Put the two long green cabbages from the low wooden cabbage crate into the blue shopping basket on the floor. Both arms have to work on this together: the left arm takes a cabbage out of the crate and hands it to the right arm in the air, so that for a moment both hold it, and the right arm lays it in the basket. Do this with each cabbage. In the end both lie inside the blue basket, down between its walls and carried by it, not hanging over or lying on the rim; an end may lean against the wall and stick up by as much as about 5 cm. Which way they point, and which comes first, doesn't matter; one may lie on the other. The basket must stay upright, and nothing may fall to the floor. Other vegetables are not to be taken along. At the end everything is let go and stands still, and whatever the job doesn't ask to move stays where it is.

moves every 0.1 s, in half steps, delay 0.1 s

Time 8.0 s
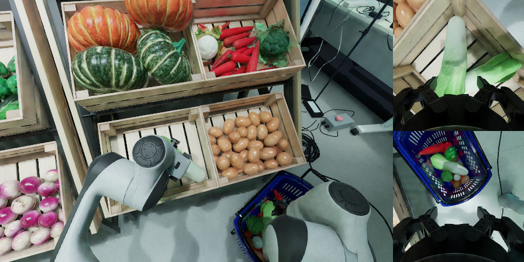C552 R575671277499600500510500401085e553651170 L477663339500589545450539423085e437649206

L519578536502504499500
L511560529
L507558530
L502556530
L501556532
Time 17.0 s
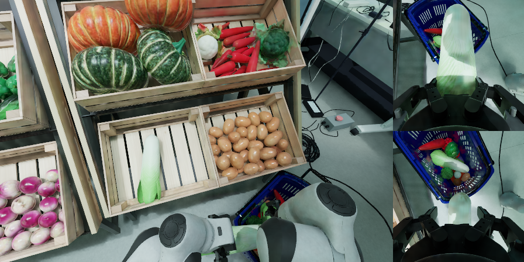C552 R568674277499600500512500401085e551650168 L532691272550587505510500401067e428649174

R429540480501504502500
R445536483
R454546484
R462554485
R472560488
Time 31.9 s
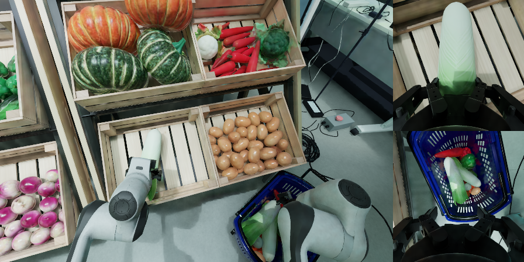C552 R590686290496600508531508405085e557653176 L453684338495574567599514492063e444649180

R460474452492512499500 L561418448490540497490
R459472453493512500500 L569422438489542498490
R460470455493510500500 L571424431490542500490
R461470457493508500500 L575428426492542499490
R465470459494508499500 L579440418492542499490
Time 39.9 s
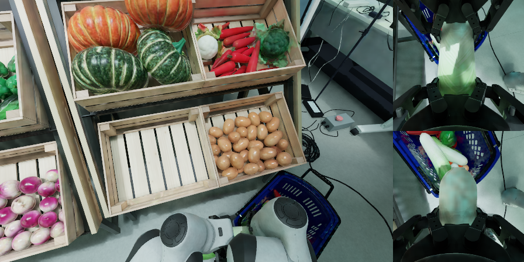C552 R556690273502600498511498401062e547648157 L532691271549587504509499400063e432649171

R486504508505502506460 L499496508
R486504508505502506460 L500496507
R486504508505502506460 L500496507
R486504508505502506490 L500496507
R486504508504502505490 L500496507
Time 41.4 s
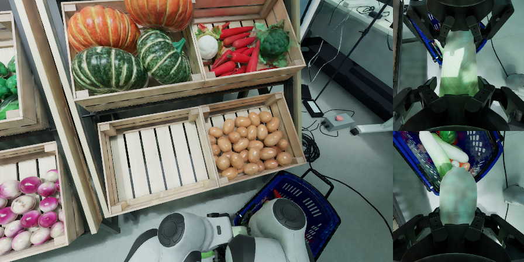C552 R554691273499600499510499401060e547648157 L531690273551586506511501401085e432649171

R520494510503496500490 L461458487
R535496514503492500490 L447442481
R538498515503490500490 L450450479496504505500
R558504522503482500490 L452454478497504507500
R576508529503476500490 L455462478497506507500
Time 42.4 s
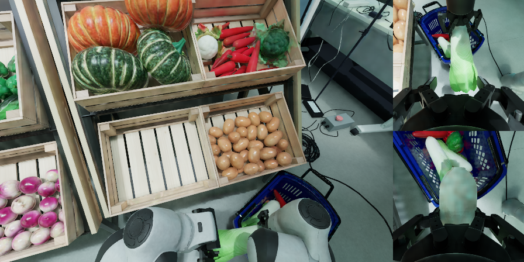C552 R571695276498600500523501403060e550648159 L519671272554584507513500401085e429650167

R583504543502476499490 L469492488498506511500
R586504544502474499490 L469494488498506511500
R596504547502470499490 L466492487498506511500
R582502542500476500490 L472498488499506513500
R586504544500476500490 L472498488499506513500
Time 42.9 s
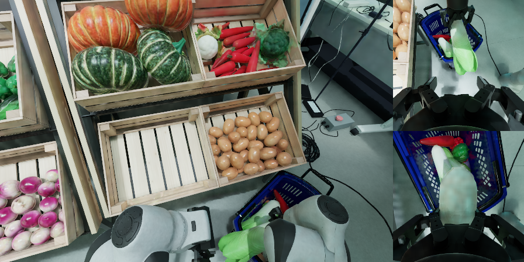C552 R585698280498600501536502407060e553649165 L516666272554584507513500401085e428650167

R589508544500474500490 L472500488499506513500
R597510548500472500490 L472498488498506511500
R580506543501476502490 L473502490498506511500
R583512543501476502490 L475504489498506511500
R586518544501476502490 L475504489499506513500
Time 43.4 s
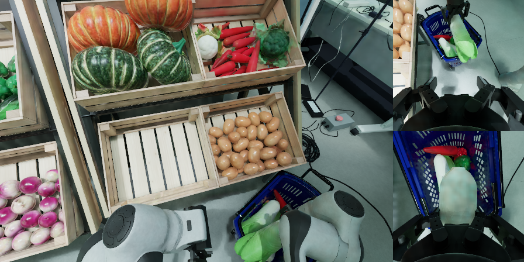C552 R599701283498600501547502412060e557652172 L514663271554584507512500401085e428650167

R594524545501474502490 L475502489499506513500
R579518541501478502490 L476506488499506513500
R578530543501480502490 L475506489498506511500
R578540543500480500490 L476508490497506512500
R582550542498480501490 L476506490497506512500
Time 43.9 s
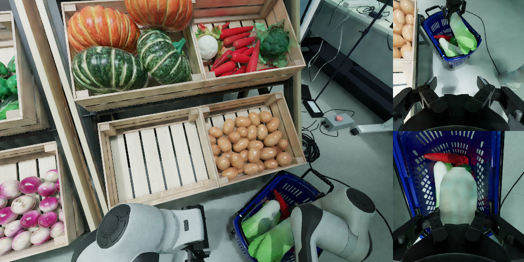C552 R611706287497600501556502417060e562655179 L512661271554584507512500401085e427650167

R569540537498484501490 L479508491499506513500
R560552535500486503490 L480508492499506513500
R553562533500488503490 L480510490499506513500
R552576531500490503490 L479510491498506511500
R543560526500492503490 L480510492498504511500
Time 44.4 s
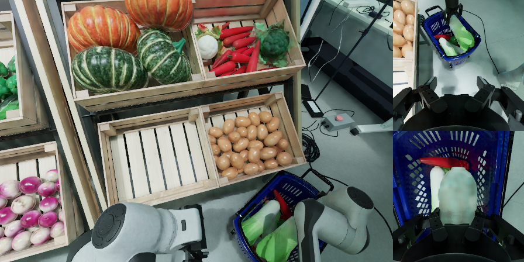C552 R620716291496600499560502420060e566659185 L511659271554584507512500401085e427650167

R538568522498492501490 L481512491498504511500
R535576517500492500490 L483514490498506511500
R533586515500492500490 L485516489497506512500
R530570511500494500490 L485518489497506512500
R526576506499494498490 L486516491498506511500
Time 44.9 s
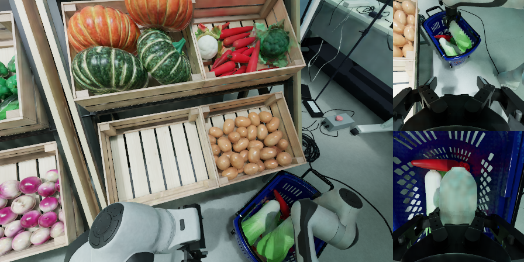C552 R624730293496600498561501421060e568662189 L510658271554584507512500401085e427650167

R525580507500494497490 L487516492498504511500
R524590505502494496490 L485516493498504511500
R521570502502492496490 L485516493498504511500
R520574500501492494490 L487516492498504511500
R519578499501492492490 L487516492498506511500
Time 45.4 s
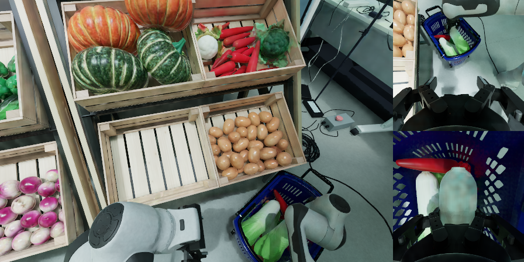C552 R626744294497600499560501420060e569663191 L510658271554584507512500401085e427650167

R517564500500492493490 L487516492498506511500
R514564499499492491490 L487516492498506511500
R514564499500492490490 L487516492498506511500
R514560502500492490490 L487516492498506511500
R514558502499492491490 L488514494500504510500
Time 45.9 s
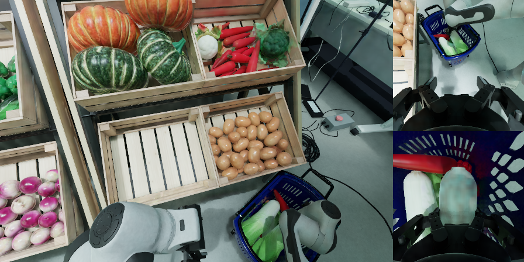C552 R626756293499600501560501420060e569664191 L509659270553585506511500401085e427650167

R514548502499492491490 L493510497500502507500
R514540505499494491490 L497506500
R515532507499494491490
R515528507499494491490
R515520507497494492525
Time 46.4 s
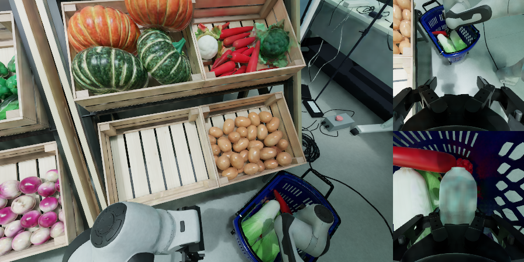C552 R626764292501600501561500421060e569664192 L508660270551586505510500401085e427650167

R515516507498496494525
R515514507496496495525
R515514507496496495519
R514494509498496497511
R515478511
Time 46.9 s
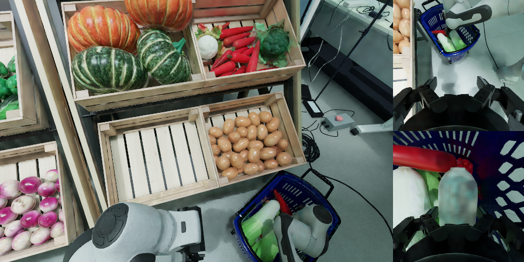C552 R626765292502600501562500421083e569664192 L508660270550587506510501401085e428650167

R515448511496496501500
R514420509495496504500
R512424506494496505500
R511416505495496506500
R510414503493496507500
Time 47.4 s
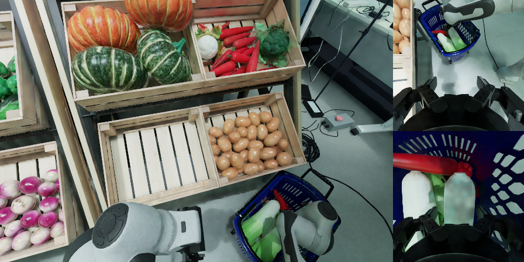C552 R626755294502600502562500421085e568663191 L508660270550587506510501401085e428650167

R510408503493496510500
R510428503494496509500
R504426502496496508500
R499422498496494508500
R495412496496494508500
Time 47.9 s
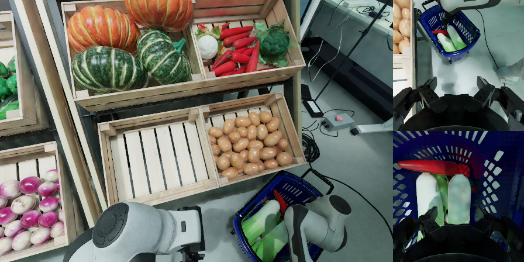C552 R626741294499600500561501421085e568662189 L508660270550587505510500401085e428650167

R498428497496494508500
R490424493497494507500
R485424489496494505500
R478416484498494504500
R482430486498494504500
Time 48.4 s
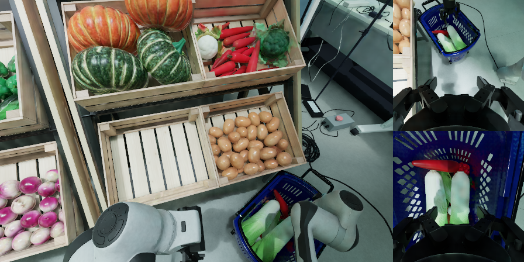C552 R623727293497600500561502421085e567661187 L508660270550587505510500401085e428650167

R483434483
R483444483
R484450485
R486456488497498502500
R487462489
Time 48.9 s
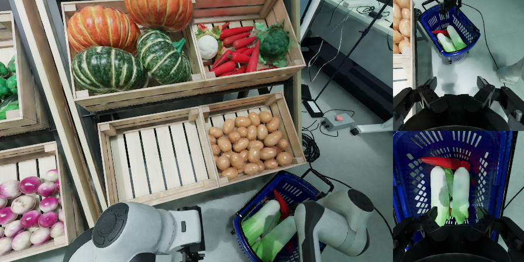C552 R619715290496600501563503422085e565658184 L508660270550587505510500401085e428650167

R491470491
R493474493
R494478492
R495478494
R494478495496500501500
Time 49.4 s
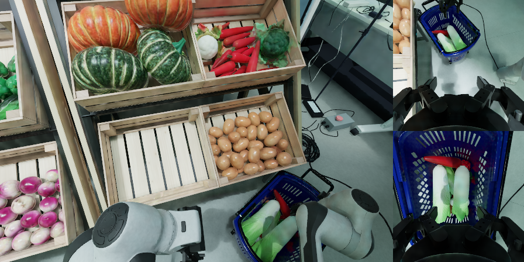C552 R617711289496600502563504422085e565657182 L508660270550587505510500401085e428650167

R493476493
R494478495
R496484495
R499488496
R500492497
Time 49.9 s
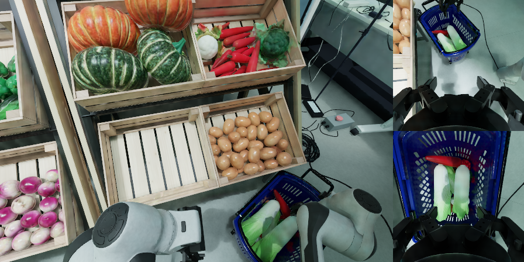C552 R616708288496600502563504422085e564656181 L508660270550587505510500401085e428650167

R500494497
R500494497
R500494497
R500494497
R500494497
R503494500
R507496503
R509502506
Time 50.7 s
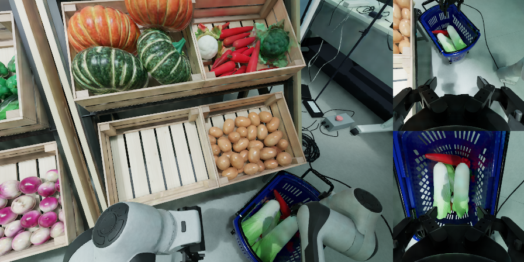C552 R615707287495600501563504422085e564656181 L508660270550587505510500401085e428650167

R511506505
R511506505
R511506505
R511506505
R511506505
R511506505
R511506505
R511506505
R511504505
R510504503
R507500500
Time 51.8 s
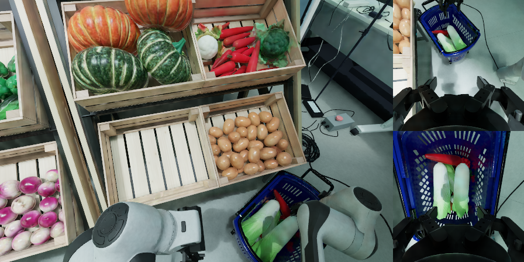C552 R616707288495600500563503422085e564657182 L508660270550587505510500401085e428650167

R504498499
R503498498
R503498498
hold
hold
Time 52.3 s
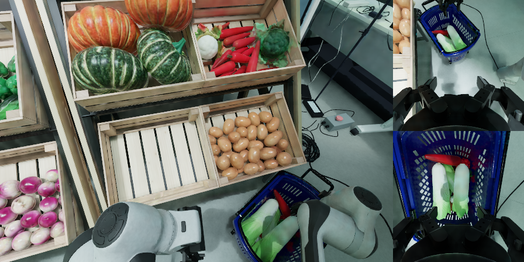C552 R616707288495600500563503422085e565657182 L508660270550587505510500401085e428650167

hold
hold
hold
hold
hold
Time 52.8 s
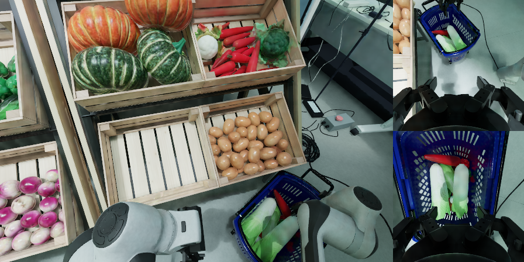C552 R616707288496600500563503422085e565657182 L508660270550587505510500401085e428650167

hold
hold
hold
hold
hold
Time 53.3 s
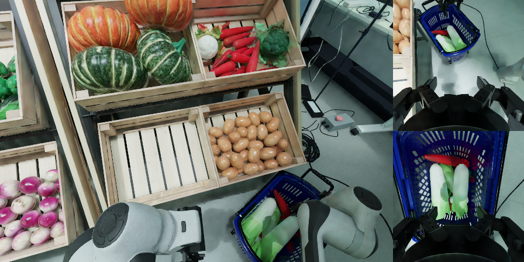C552 R616707288496600500563503422085e565657182 L508660270550587505510500401085e428650167

hold
hold
hold
hold
hold
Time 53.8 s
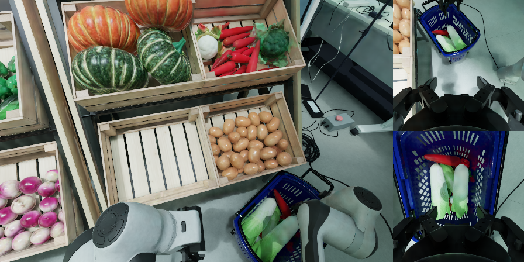C552 R616707288496600500563503422085e565657182 L508660270550587505510500401085e428650167

done
